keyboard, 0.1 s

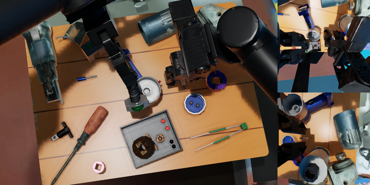R 113 985 231, 0 100 0, 98 0 20, 25. L -22 852 204, 41 69 -60, 19 -70 -68, 7. Camera 1016, 0 98 19, 100 0 0

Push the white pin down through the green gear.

R> f3 L> x7
